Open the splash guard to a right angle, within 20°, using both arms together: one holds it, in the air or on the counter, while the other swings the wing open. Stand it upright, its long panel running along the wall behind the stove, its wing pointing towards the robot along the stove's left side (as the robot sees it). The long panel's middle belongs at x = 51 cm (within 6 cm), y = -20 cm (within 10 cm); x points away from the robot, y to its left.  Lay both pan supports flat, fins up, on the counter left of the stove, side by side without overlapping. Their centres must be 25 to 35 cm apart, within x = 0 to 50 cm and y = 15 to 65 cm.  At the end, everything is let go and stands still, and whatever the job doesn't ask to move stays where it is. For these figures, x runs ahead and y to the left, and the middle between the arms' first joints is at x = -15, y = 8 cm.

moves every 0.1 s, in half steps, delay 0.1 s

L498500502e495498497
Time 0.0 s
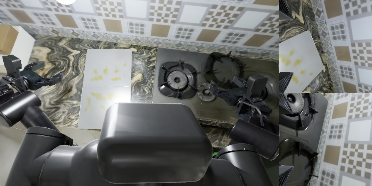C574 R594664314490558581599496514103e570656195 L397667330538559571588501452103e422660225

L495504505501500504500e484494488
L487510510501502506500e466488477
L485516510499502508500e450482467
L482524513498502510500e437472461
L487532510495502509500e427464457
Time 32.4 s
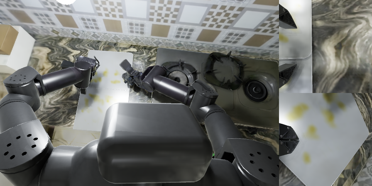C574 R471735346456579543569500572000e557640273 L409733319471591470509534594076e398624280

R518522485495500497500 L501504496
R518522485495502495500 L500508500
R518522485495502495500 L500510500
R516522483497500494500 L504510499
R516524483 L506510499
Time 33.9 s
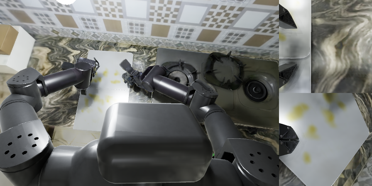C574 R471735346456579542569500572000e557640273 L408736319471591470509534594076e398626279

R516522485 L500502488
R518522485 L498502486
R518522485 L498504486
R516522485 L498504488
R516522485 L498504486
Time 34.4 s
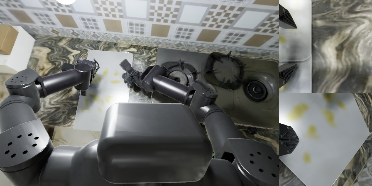C574 R471735346456579542569500572000e557640273 L409736317472591470509534594076e397625279

R518522485 L498504484
R518522485 L497504482
R516522485 L497504482
R516522485 L497504482
R518522485 L498504484
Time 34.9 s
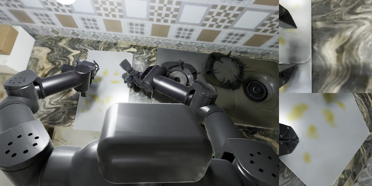C574 R471735346456579542569500572000e557640273 L408736316472591471509533594076e396625278

R518522485 L498504486
R518522485 L498504488
R518522487 L498504488
R518522487 L498504488
R518522487 L498504488
R518522487 L498504490
R518522487 L498504490
R518522487 L498504490
R518522487 L498500488
R518522487 L498498484
R520522487 L498492484
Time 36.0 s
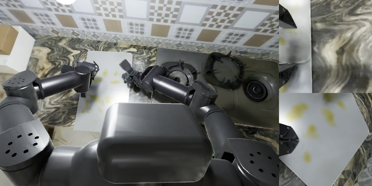C574 R471735346456579542569500572000e557640273 L408736314472591471509533594076e395625277

R520522487 L496488486
R520522487 L496482488
R521524489 L494478489
R523522488 L494474487
R523522488 L494472485
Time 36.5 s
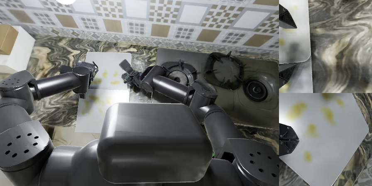C574 R470735346456579542569500572000e557640273 L408732312472591470510533594076e393623276

R523522490 L494482489
R523524490 L495494495
R523524490 L497498496
R523522490
R523522490
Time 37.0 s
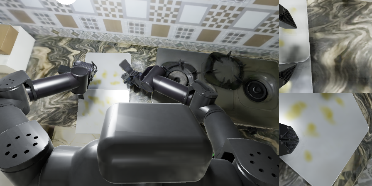C574 R470735345456579542569500572000e556640273 L408729311472591470509534594076e391622275

R523522490
R523522490
R523522490
R523522490 L501502506500490502500
R523522490 L504502512500482502500
R523522490 L510514513502490498500
R523522490 L512522510
R523522490 L507530503
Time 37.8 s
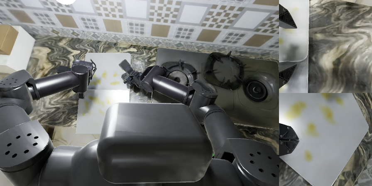C574 R470735345456579542569500572000e556640273 L407732311473591467502535594076e393623276

R523522490 L509530505
R523522490 L509518495
R523522490 L512506484502500500500
R523522490 L509500482
R523522490 L507490491502498498500
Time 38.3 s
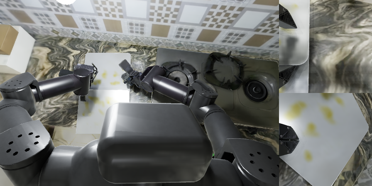C574 R470735345456579542569500572000e556640273 L408735308473591468501534594076e393624275

R523522490 L505480493
R523522490 L503456493
R523522490 L503436493e472476486
R523522490 L504422485501498496500e458464476
R523522490 L505416477502494490500
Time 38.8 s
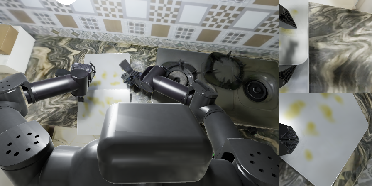C574 R470735345456579542569500572000e556640273 L409723304475591467500535594076e386619271

R523522490 L503408467502494488500
R523522490 L500404462502496488500
R523522490 L501406455502496488500
R523522490 L501410451504494487500
R523522490 L500418445504496487500
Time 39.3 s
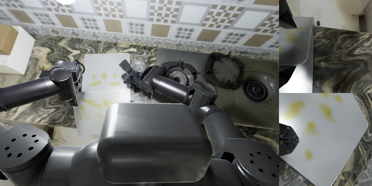C574 R470735345456579542569500572000e556640273 L410701291487593465499536593076e374605259

R523522490 L499422439504496489500
R523522490 L497428444506496489483
R523522490 L498432448508496489483
R523522490 L496440450512496488470
R523522490 L496448448514496488478
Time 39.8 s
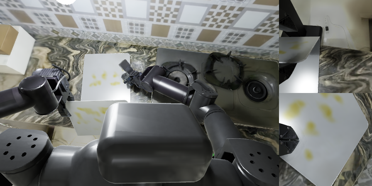C574 R470735345456579542569500572000e556640273 L409685274497594466500534594058e367591240

R523522490 L502462463516496487468e495480385
R523522490 L503476479515496492477
R523522490 L500486488512498496485
R523522490 L499486482508498497495
R523522490 L499488482507498495500
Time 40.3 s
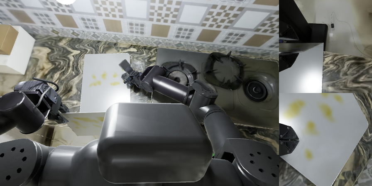C574 R470735345456579542569500572000e556640273 L409679266504596474499526597027e367586219

R523522490 L499492482510500497487e514502431
R523522490 L499492480512500500487e519504426
R523522490 L505492477514500500490
R523522490 L503492479514500500500
R523522490 L501494478510500498500
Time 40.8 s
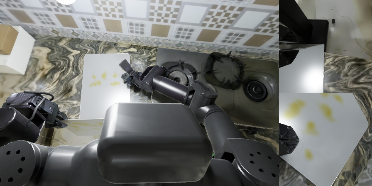C574 R470735345456579542569500572000e556640273 L409677259505598483500517598015e371584203

R523522490 L499494480508500501500
R523522490 L498496490506498501500e520502458
R523522490 L500498490506500499500e522504458
R523522490 L501498494510500498500
R523522490 L498498490510500500500
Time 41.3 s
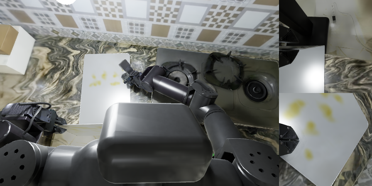C574 R470735345456579542569500572000e556640273 L409677255506599488500512599015e377581191

R523522490 L498498488508500501500
R523522490 L498498490506500501500
R523522490 L499498492
R523522490 L501498494506500501500e525500468
R523522490 L499498496506500501500e529502465
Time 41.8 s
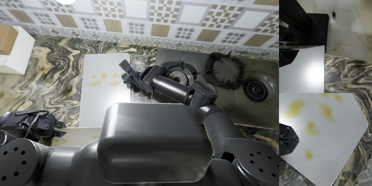C574 R470735345456579542569500572000e556640273 L409676252505600492500508600015e383578183

R523522490 L501498496506500499500
R523522490 L500498498506500501500
R523522490 L497498496506500501500
R523522490 L502498498508500499500e529492475
R523522490 L497498496506500501500e525486478
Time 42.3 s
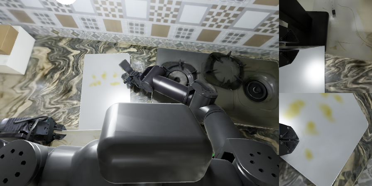C574 R470735345456579542569500572000e556640273 L410676250506600497499504600015e391579175

R523522490 L497498494504500501500
R523522490 L500498498
R523522490 L498498498506500501500
R523522490 L497498496506500501500
R523522490 L498498498504500501486
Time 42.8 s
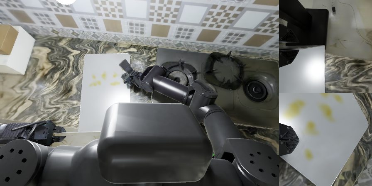C574 R470735345456579542569500572000e556640273 L410676247506600499499501600015e396577171

R523522490 L498498502502500502486
R523522490 L501498506502502500491
R523522490 L501498508e493492505
R523522490 L501498508e491486509
R523522490 L501498508
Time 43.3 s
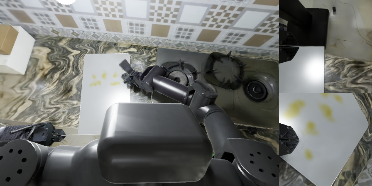C574 R470735346456579542569500572000e556640273 L409676247506600499498501600003e399577169

R523522490 L501498508
R523522490 L501498506
R523522488 L501500506
R523522488 L503500504
R520522487
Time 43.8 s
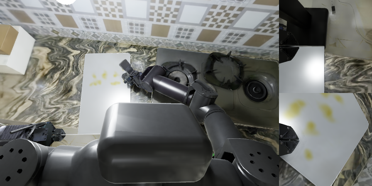C574 R471735346456579542569500572000e557640273 L409676248505600500500500600003e398576170

R518522487
R518522487
R518522487
R518510487497500496500
R516498487
R512488488
R505478495498498500500
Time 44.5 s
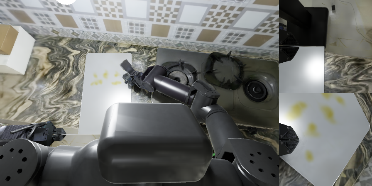C574 R473735344458581541569500572000e559639274 L410676248506600501500499600003e398576170

R501468504 L497500496
R501466506 L497500496
R499466504502498500500 L495500497e505510495
R499470504 L496502499e505512495
R501470504 L490500503
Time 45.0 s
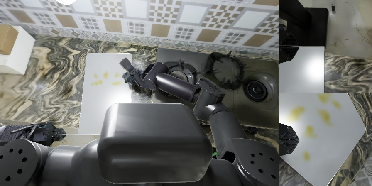C574 R472728344456580540568500574000e563638275 L409676248506600500500500600003e398576169

R503468504 L486498502500502502498
R503466504502500502500 L480496503
R503466504 L480496503500504502498
R504468501 L478496503500506502498
R503466504502498502500 L480498503
